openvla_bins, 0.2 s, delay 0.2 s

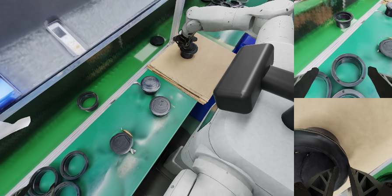R 241 -350 950, 1 19 98, -100 -4 2, 18. L -363 300 465, 0 -36 93, 100 1 0, 82. Camera 755, 0 -48 -87

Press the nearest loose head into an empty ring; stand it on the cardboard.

127 127 128 127 127 128 95 128 128 128 128 128 128 255
